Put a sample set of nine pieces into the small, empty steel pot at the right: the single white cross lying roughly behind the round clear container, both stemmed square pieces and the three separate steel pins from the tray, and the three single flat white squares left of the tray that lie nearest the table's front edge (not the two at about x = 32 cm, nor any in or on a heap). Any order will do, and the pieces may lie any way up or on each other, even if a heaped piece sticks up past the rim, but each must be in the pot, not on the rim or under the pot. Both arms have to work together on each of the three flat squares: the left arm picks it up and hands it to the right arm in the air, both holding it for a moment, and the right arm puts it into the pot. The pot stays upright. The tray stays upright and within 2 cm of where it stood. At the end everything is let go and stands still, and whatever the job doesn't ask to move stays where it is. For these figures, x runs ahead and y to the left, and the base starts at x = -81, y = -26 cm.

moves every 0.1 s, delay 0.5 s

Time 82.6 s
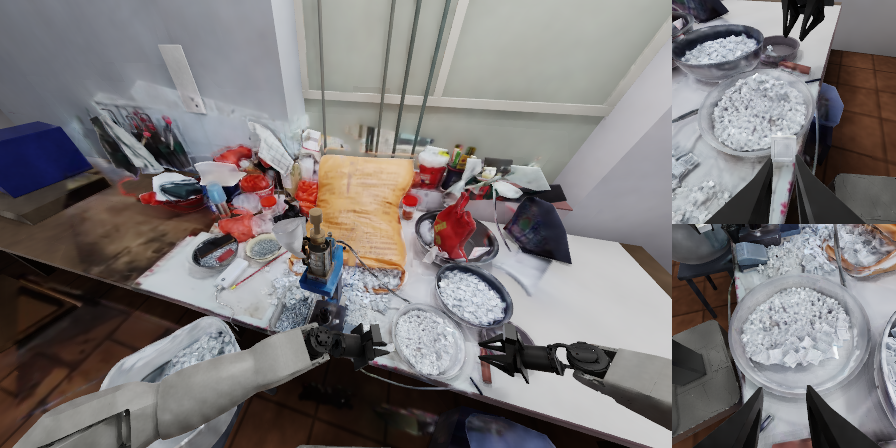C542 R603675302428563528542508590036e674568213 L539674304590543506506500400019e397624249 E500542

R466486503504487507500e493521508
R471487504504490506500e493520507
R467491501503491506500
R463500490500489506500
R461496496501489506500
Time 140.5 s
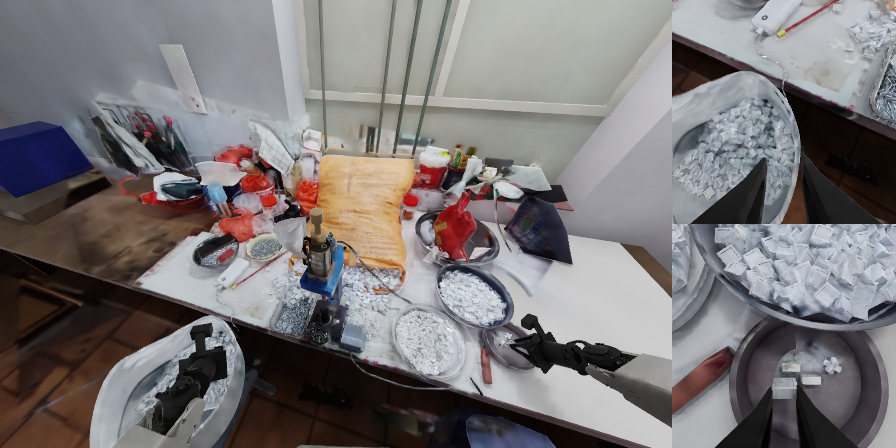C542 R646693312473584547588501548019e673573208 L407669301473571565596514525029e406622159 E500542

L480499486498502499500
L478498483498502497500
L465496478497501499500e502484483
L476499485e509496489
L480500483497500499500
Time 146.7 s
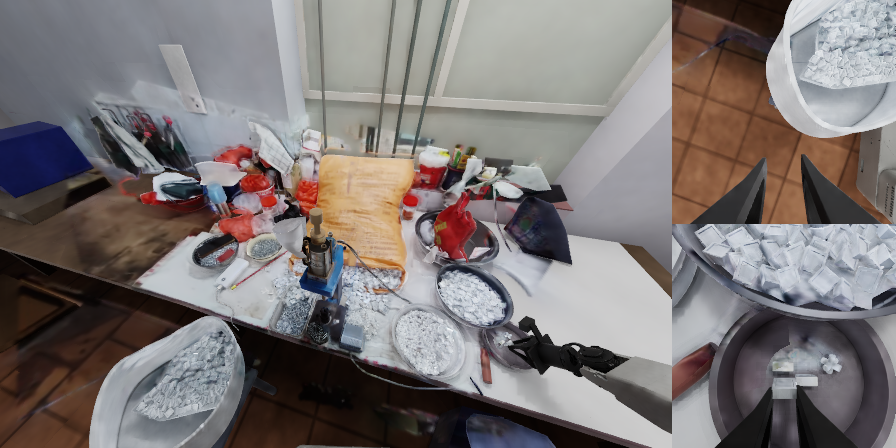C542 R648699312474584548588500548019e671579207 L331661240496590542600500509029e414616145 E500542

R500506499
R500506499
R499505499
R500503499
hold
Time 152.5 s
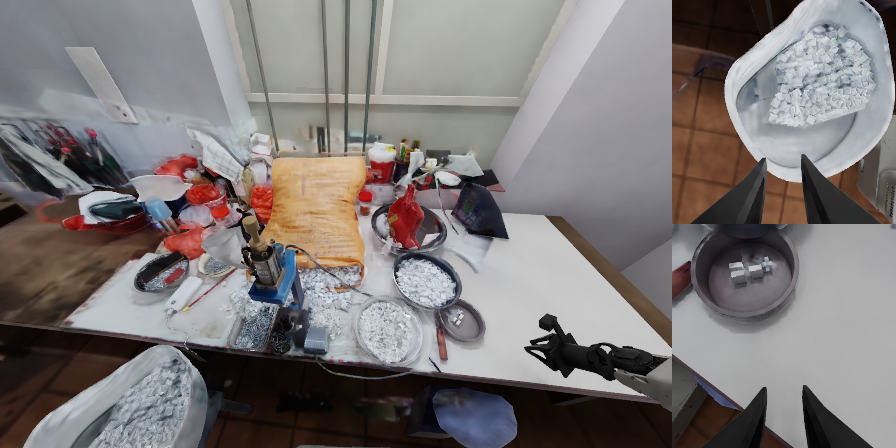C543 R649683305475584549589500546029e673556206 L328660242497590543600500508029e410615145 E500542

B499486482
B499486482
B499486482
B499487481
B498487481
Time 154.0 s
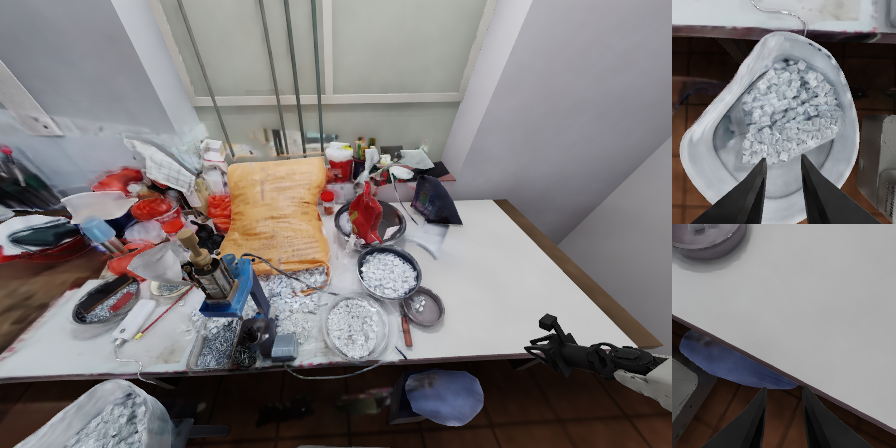C542 R653683307475584548589500547029e677557208 L333661243497590542600500508029e415616146 E500542

B499486482
B499486482
B499486482
B499487482
B499487481
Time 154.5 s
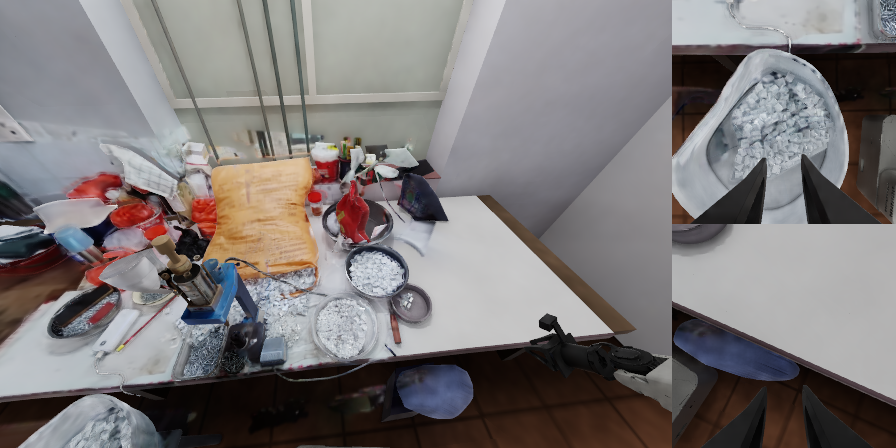C542 R651683305474584548588500547029e676556207 L331661241497590542600500508029e414616144 E500542

B499487481
B499487481
B499486481
B499486481
B499486481
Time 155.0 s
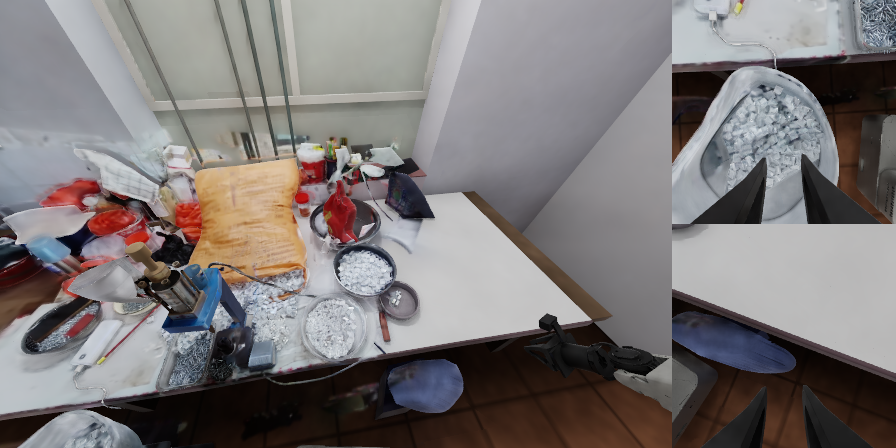C542 R648683307474584548588500547029e673556209 L328661242497590542600500508029e411616146 E500542

B499486482
B499487482
B499487482
B499487481
B499486481
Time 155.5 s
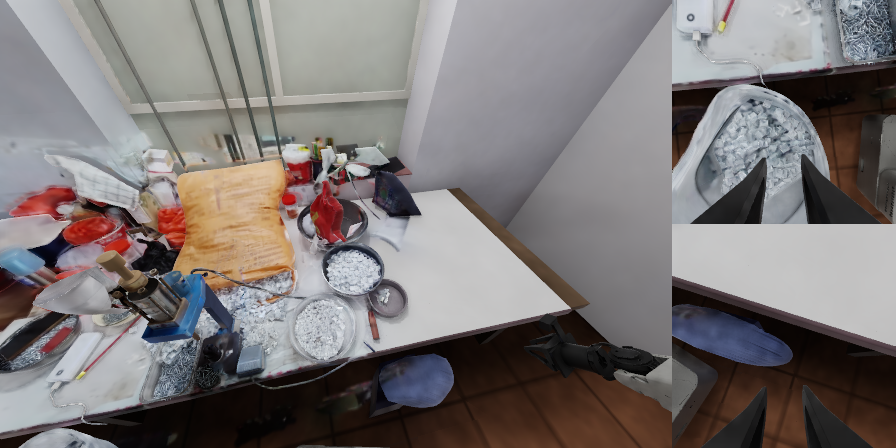C543 R648685307474584548588500547029e673558209 L328663240496590542600500509029e411618144 E500542

B499486481
B499486481
B499487482
B499487482
B499487482
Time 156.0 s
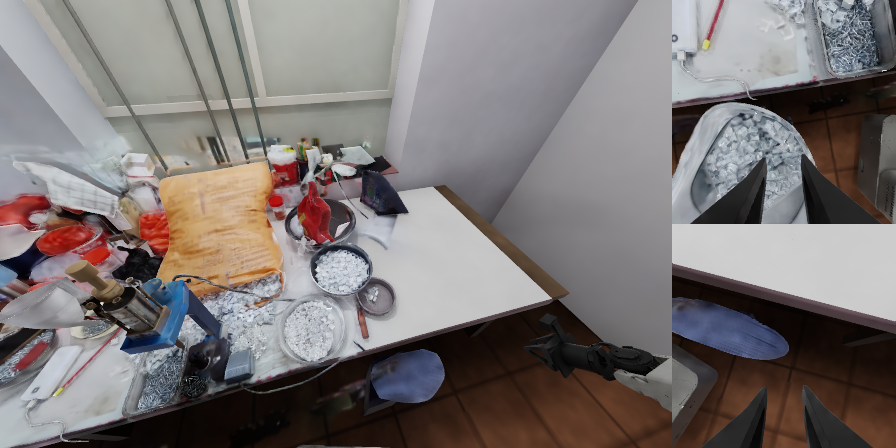C542 R653682309474584548588500547029e678555211 L334660243496590542600500509029e417615147 E500542

B499486481
B499486481
B499486481
B499487481
B499487482
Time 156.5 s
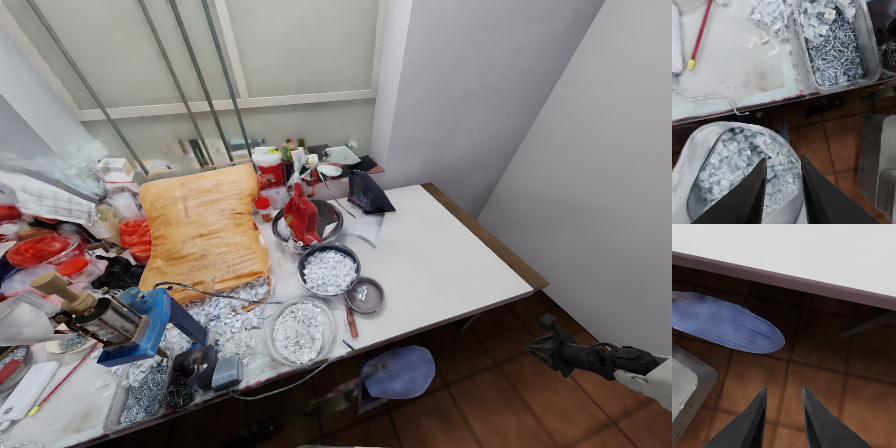C543 R650682306475584549589500545029e673555207 L329660246497590543600500507029e411615149 E500542

B499487482
B500486481
B500486481
B500486481
B499486481
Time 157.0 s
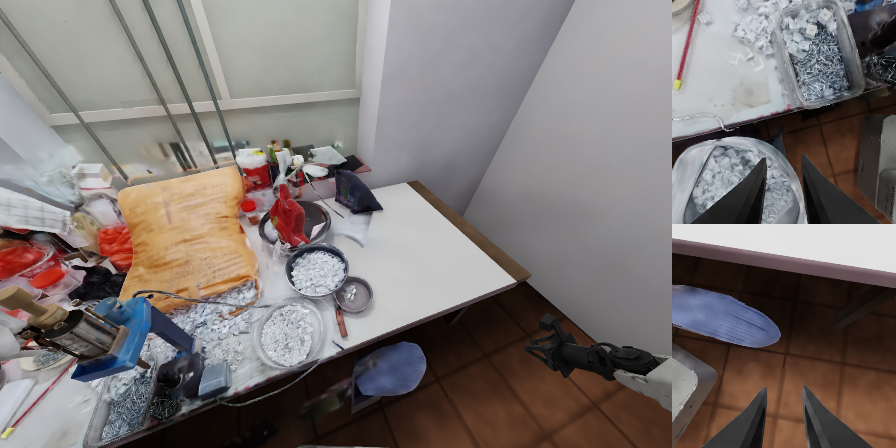C542 R649684304475584549589500546029e672557205 L328662243497590543600500507029e410617146 E500542

B499487482
B499487482
B499487482
B500490487
B500493492
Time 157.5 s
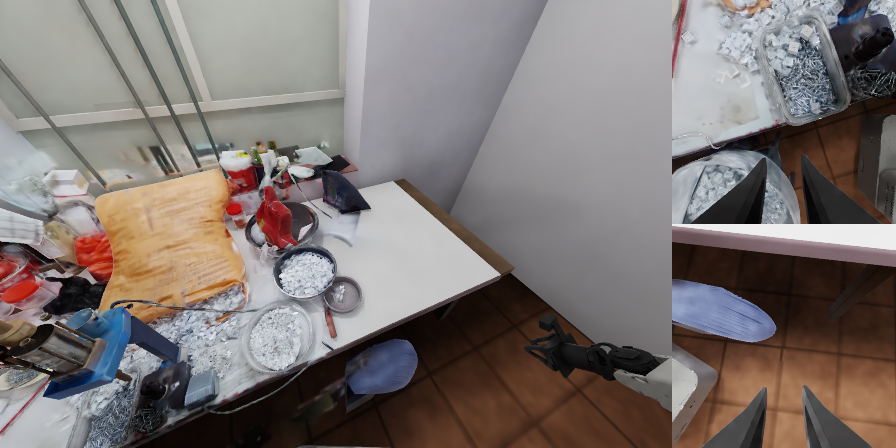C542 R645682308474584548588500547029e670556209 L325660242496590542600500508029e408615146 E500542

hold
hold
hold
hold
hold
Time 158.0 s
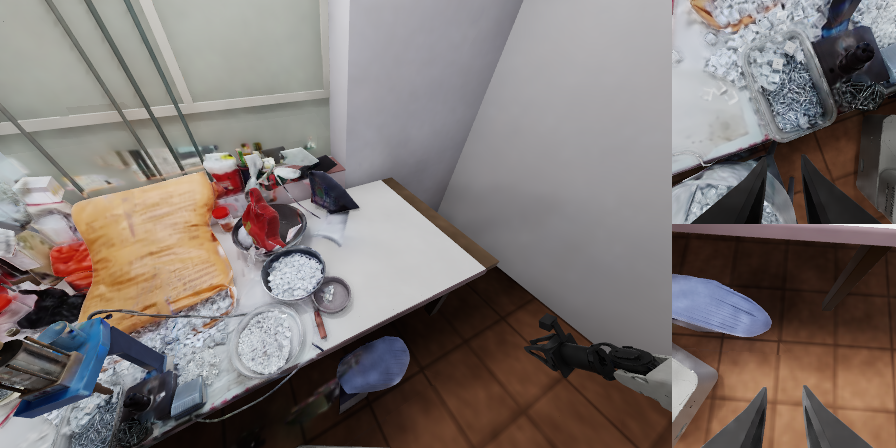C543 R650684306474584548588500547029e675557209 L330662240496590542600500509029e413617144 E500542

L498505506500502500508
L496512513500503500508
L493520521500504499505e492518527
L491522527500505499500e491522534
L492517526501504500500
L493518527500504500500
L491520525500505500500
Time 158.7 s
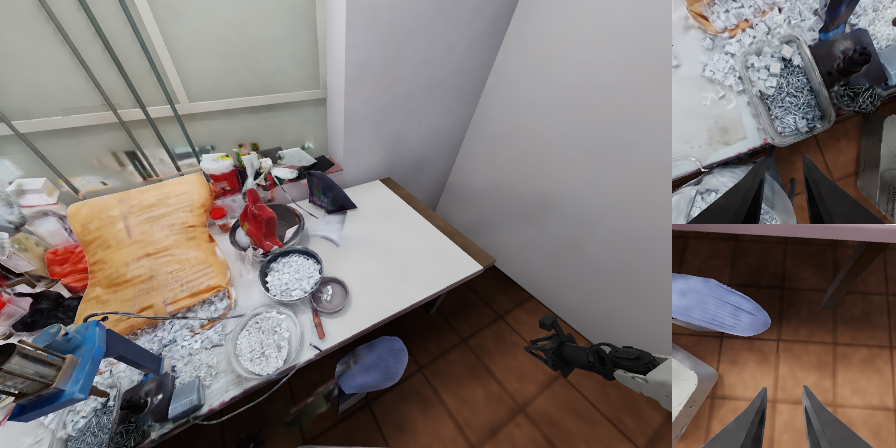C543 R649684307474584548588500548029e674557209 L329664241497590543600500508036e412618146 E500542

L487521522499504500500e488510528
L490520526500505499500e488510530
L491521530501505499500
L491520527500505499500
L491515522499503501500
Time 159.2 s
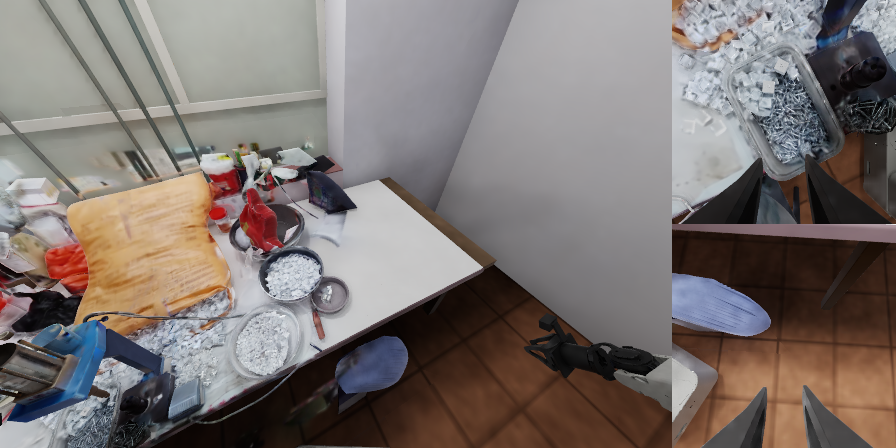C543 R649684307474584548588500548029e674557209 L326675252502591542600498499036e408625158 E500542

L493512518
L496511514499502501500
L497511511
L497507509499502501500
L497502506
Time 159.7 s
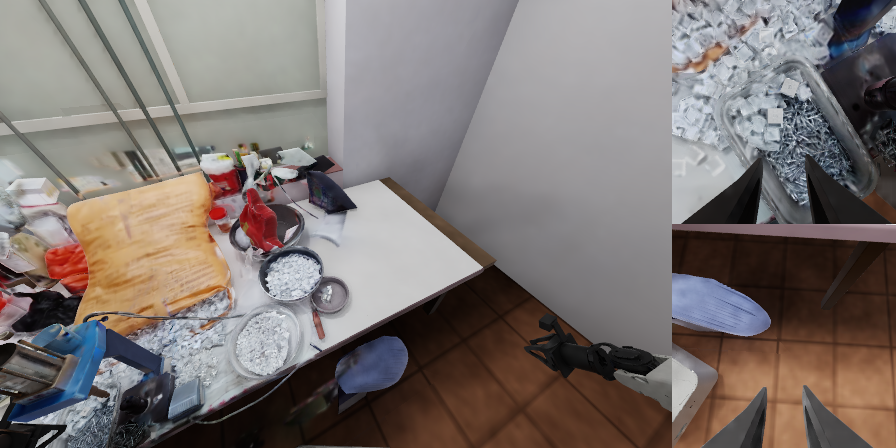C543 R649684307474584548588500548029e674557209 L323686264506591541600497491036e403628170 E500542

L499502505
L499504504499500501500
L501506504
L501505505498500501500
L500504505
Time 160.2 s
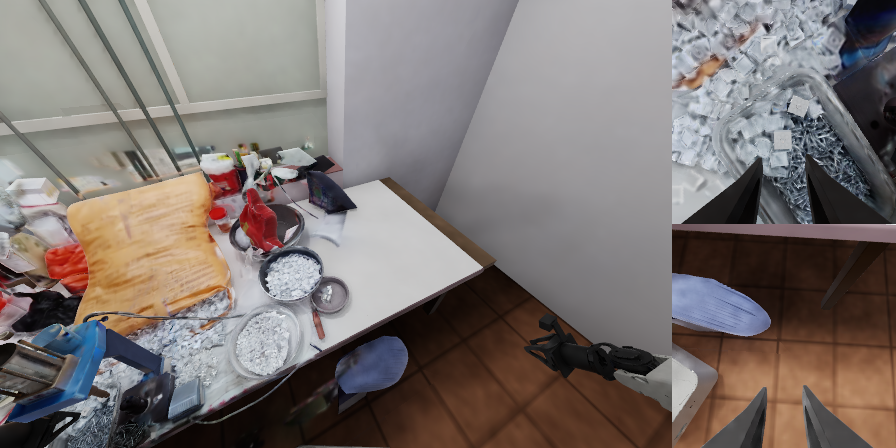C543 R649684307474584548588500548029e674557209 L322691269507592540599498488036e400629175 E500542

L500503503498500501500
hold
L498499500
L498498500
L498499500
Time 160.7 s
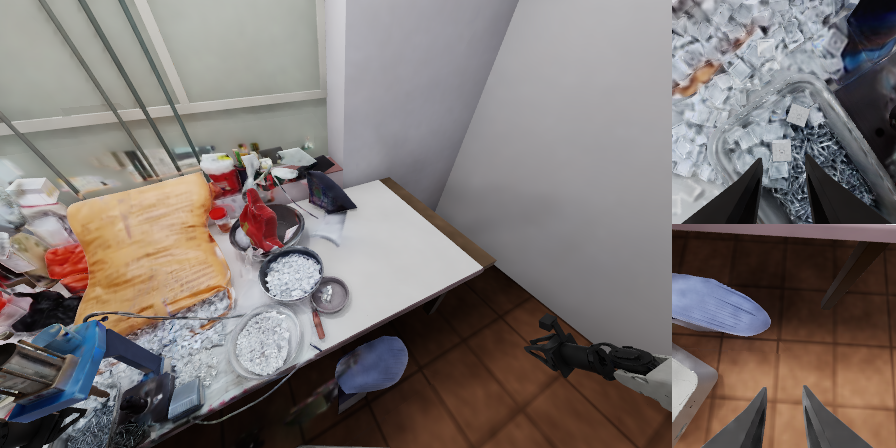C543 R649684307474584548588500548029e674557209 L323694271506592538599499488036e400630177 E500542

hold
hold
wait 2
L500501499500499500500
L500503499500498501500
L501505498
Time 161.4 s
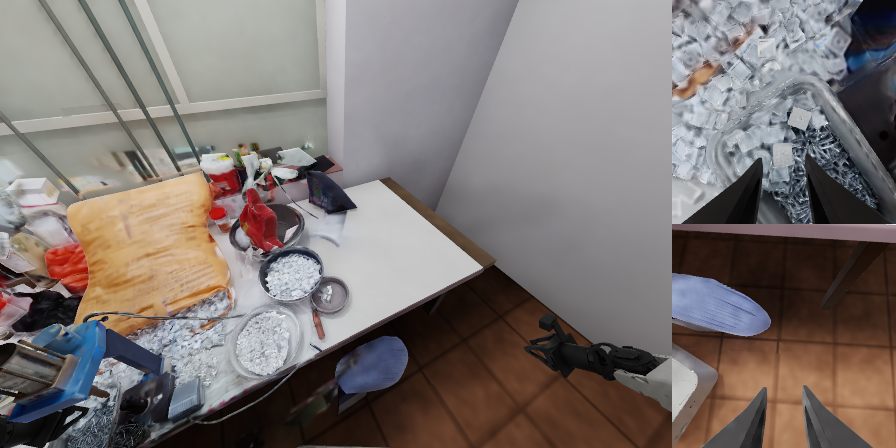C543 R649684307474584548588500548029e674557209 L323694271505593537599499488036e400630177 E500542

L503505498501498500500
L503505498
L503505498
L502504499
L501504500
L501505499
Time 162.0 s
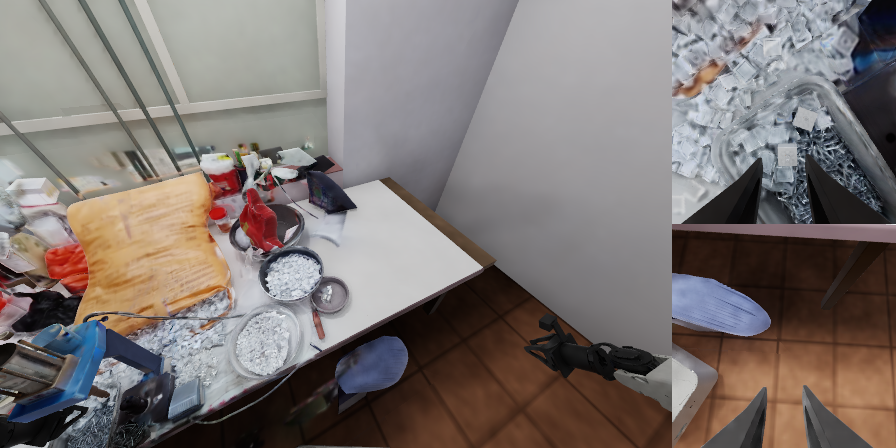C543 R649684307474584548588500548029e674557209 L322695271503593537599501490036e400630178 E500542

L502505499
L502505499
L502505500
L502505500
L502505499
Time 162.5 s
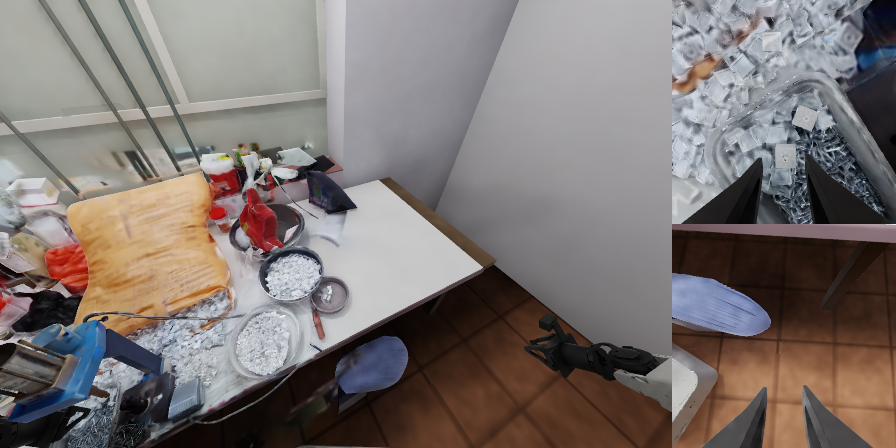C543 R649684307474584548588500548029e674557209 L322697271503593538600501491036e401631178 E500542

L502503499
L502502499
L502501499
L502501499
hold
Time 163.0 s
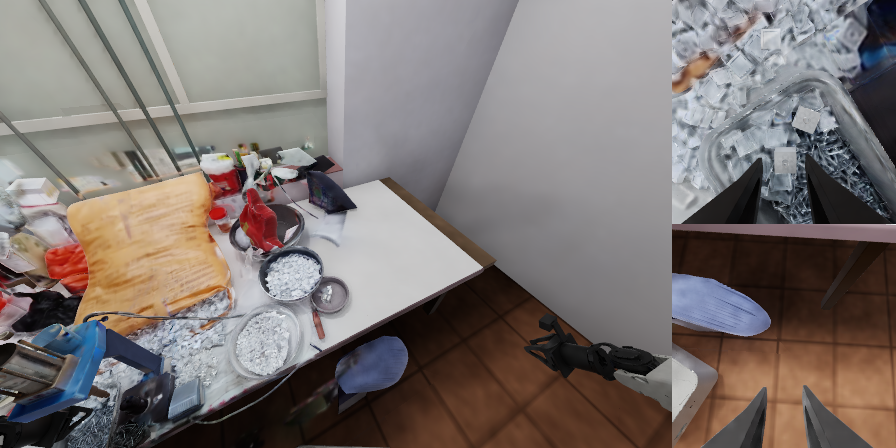C543 R649684307474584548588500548029e674557209 L322699271503593538600501491036e401631179 E500542

hold
hold
hold
L500499500500500500464
L500499500500500500464
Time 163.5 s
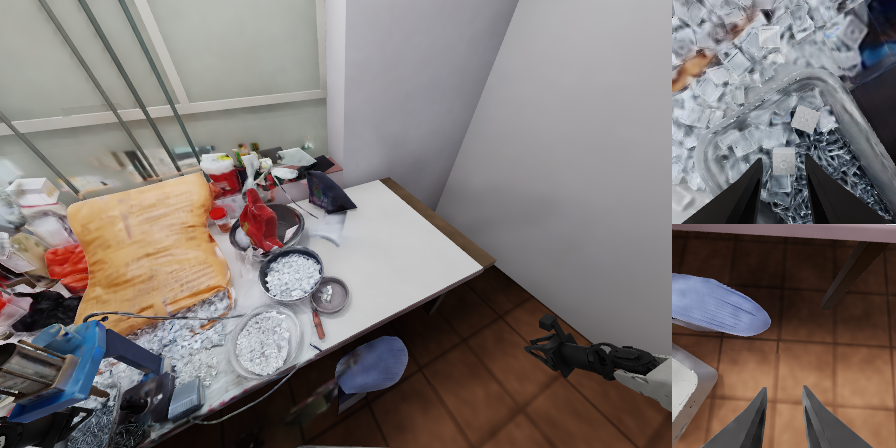C543 R649684307474584548588500548029e674557209 L323699271503593538600500491036e402632179 E500542

L500499500500500500478
L500499500500500500484
L500499500500500500484
L500499500500500500484
hold
hold
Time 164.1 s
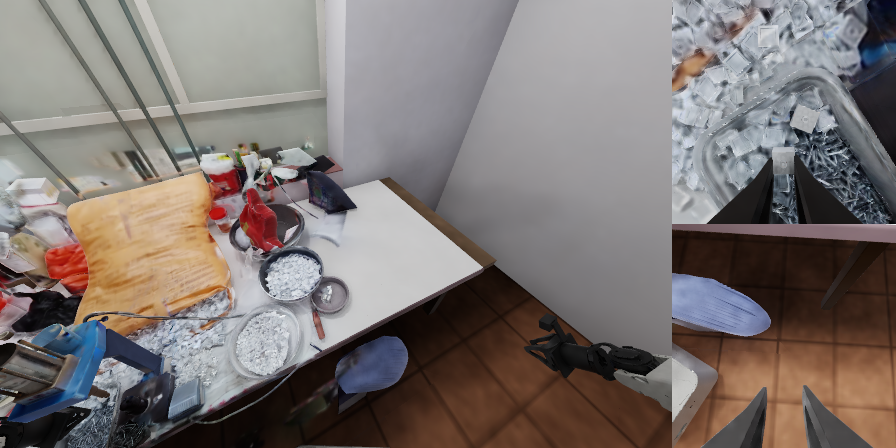C543 R649684307474584548588500548029e674557209 L323700271503593538600500491017e402631178 E500542

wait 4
L499488500500501499490
L498478500500503498490
L503471488503502498490
L504466475505499499490
L514477467504497500490
L526495463501497499490
L531503466501497498490
L518500479
L512494483501498501490
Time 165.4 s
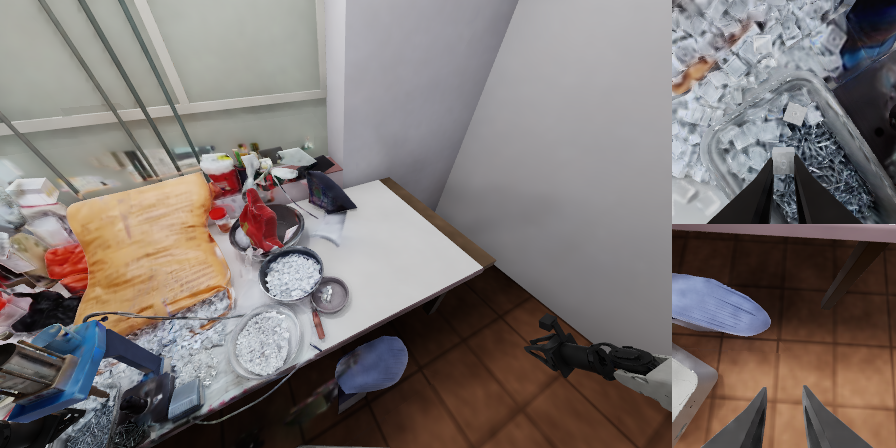C543 R649684307474584548588500548029e674557209 L323688268505591542599499489017e403630173 E500542

L511491486
L513491485501498501490
L513497483
L510498486501498500490
L505497493e514505500
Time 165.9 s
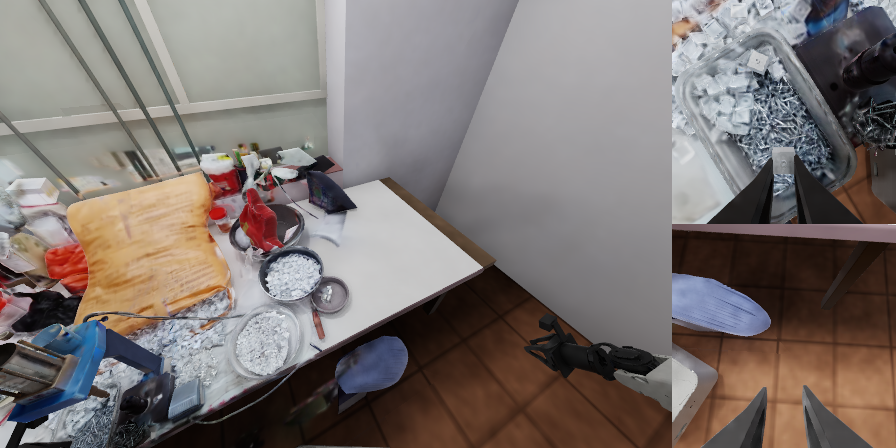C543 R649684307474584548588500548029e674557209 L332689253505590543600498493017e414630160 E500542

L504496496e512507503
L505496497
L506495498501499500490
L505496495
L505497493
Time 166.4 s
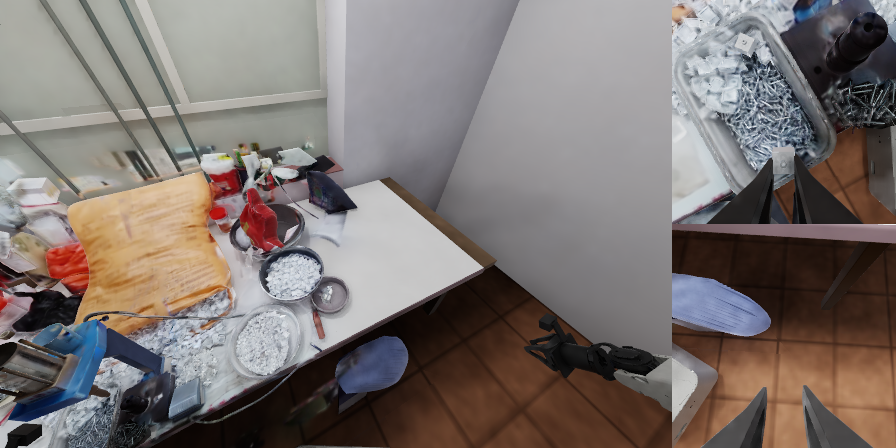C543 R649684307474584548588500548029e674557209 L337687247503590544600499495017e420630155 E500542

L504496493e511504501
L502497496e508504503
L501497500
L501497503
L500497503
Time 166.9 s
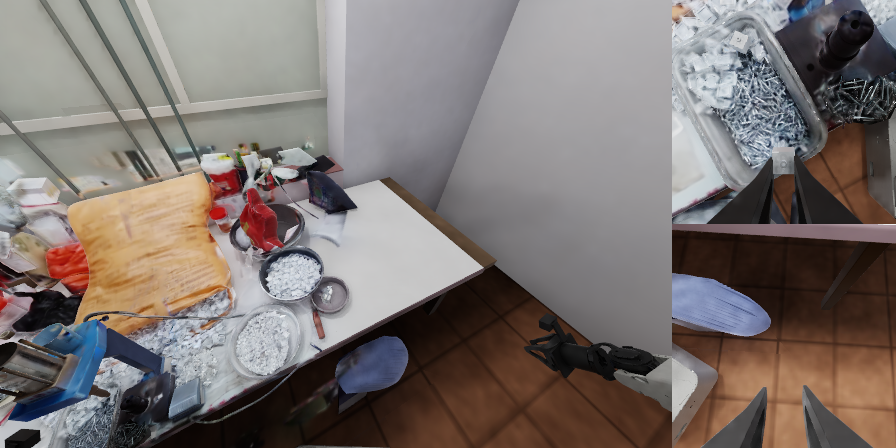C543 R649684307474584548588500548029e674557209 L340686245502589545600499496017e425632155 E500542

L499497503
L500497503
L500497502
L500497501
L499498501
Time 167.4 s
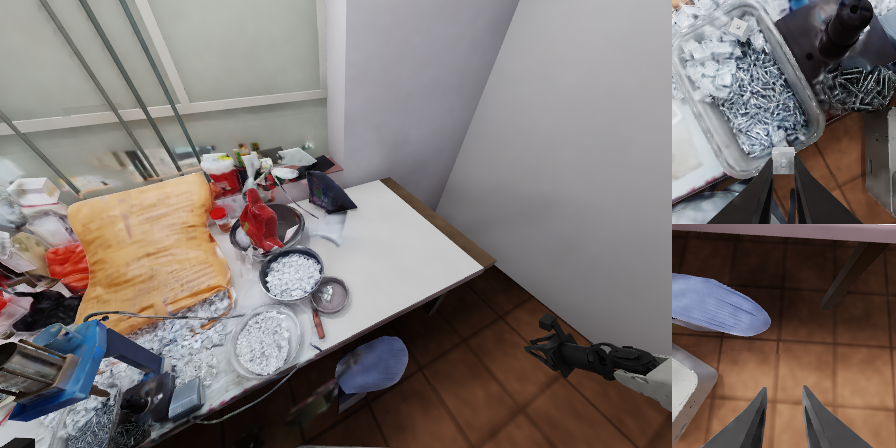C543 R649684307474584548588500548029e674557209 L340686243502590544600499497017e427633155 E500542

hold
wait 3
L504499496501503500490
L508498493503507499490
L514498488504513499490
L518499484503516499490
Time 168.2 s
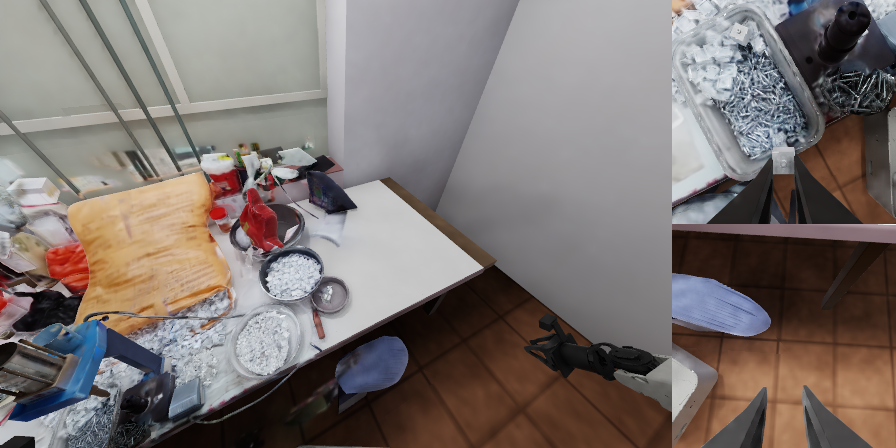C543 R649684307474584548588500548029e674557209 L340686244502590545600500497017e427632154 E500542

L523500486503517498490e510497492
L527500489504518498490e513501497
L532500500505517498490
L535498506504517498490
L526498506503511499490
L522498508502508500490e508503502
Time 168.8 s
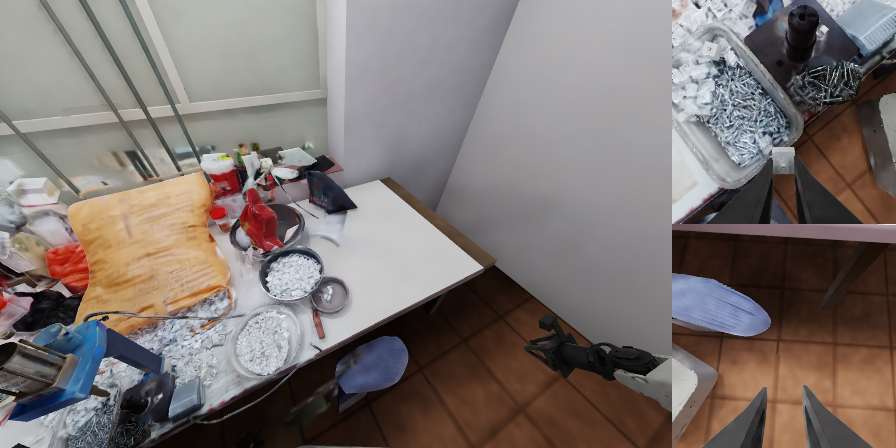C543 R649684307474584548588500548029e674557209 L347684240515586548596498473017e428630151 E500542

L526499514502508499490e509505505
L533499519502510498490
L523500515501506499490
L520498514501505499490
L523499516501506499490
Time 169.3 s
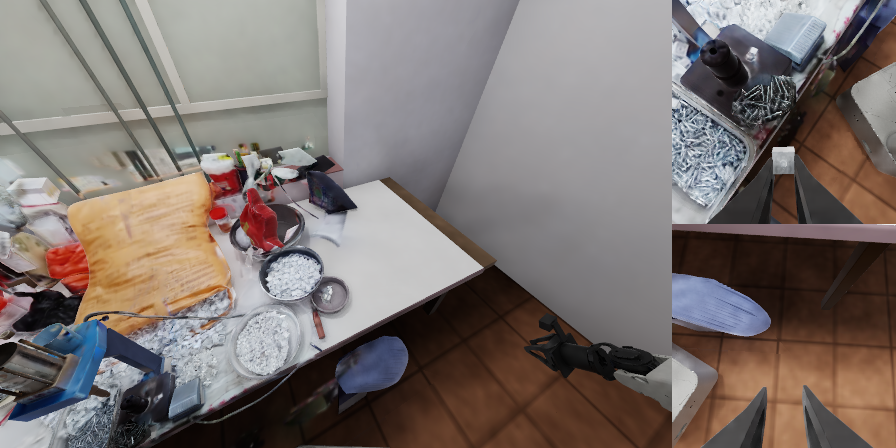C543 R649684307474584548588500548029e674557209 L361684243529583549587499450017e431631150 E500542

L529499521502508499490
L522499516501506499490
L519498515501506500490
L523499517501507500490
L530499521502508499490
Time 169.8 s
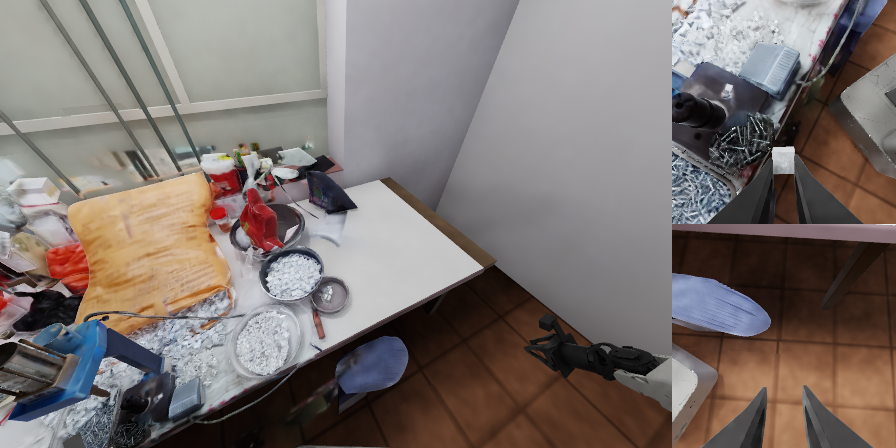C543 R649684307474584548588500548029e674557209 L373684250536581547580499440017e433633151 E500542

L521498516501506499490e494497500
L518497516501504500490e492497500
L521498518501505500490
L527498521501506500490
L520500516500504500490
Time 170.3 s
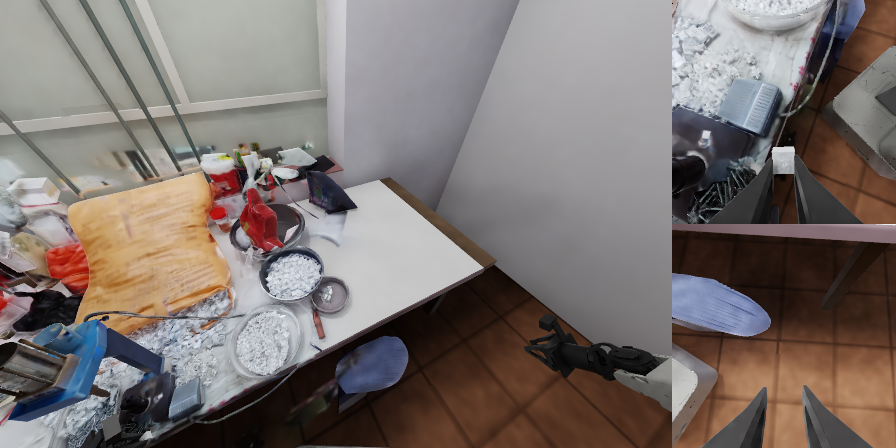C543 R649684307474584548588500548029e674557209 L387685260544578544572498430017e434634153 E500542

L518498518501502500490
L519499521501501501490
L526499525501502501490e496503508
L521498519e495500505
L516497517
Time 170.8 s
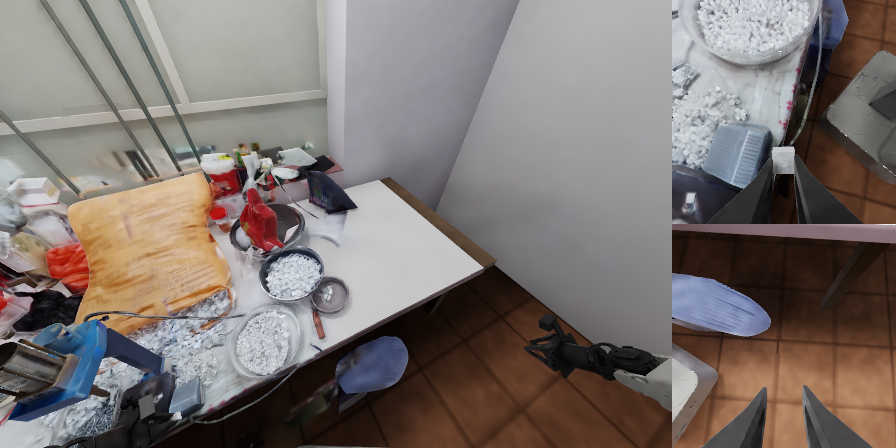C543 R649684307474584548588500548029e674557209 L400685268550577541565499424017e432635155 E500542

L517499521499499502490
L525500526
L521497521
L516497520501499502490
L517501521500497503490
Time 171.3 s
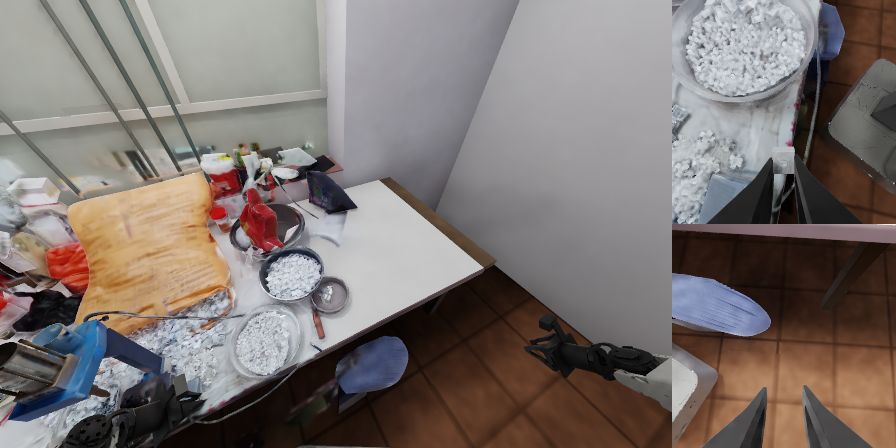C543 R649684307474584548588500548029e674557209 L409685277549577541563500423017e433638159 E500542

L527501525
L521498519
L516498520501499501490
L519500522500498502490
L527501526500498502490
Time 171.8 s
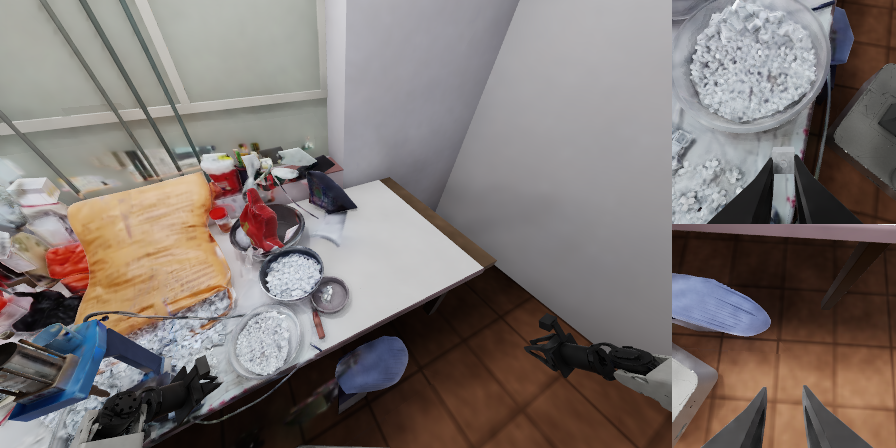C543 R649684307474584548588500548029e674557209 L418686287546579540564502423017e434641164 E500542

L521498520
L517497520e502504512
L519500522500498501490e501505515
L526501526500499502490
L517499520
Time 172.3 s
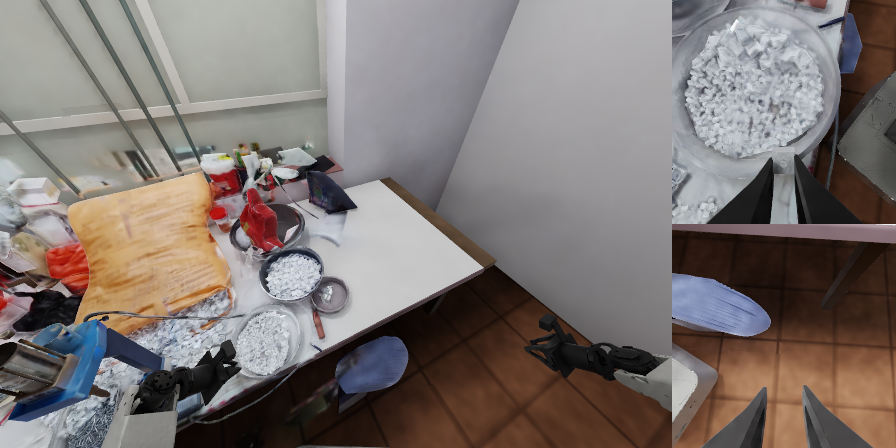C543 R649684307474584548588500548029e674557209 L431687298545580541565503424017e437644170 E500542

L515499519500498501490
L519502521
L527504525499498501490
L521499520
L517498520
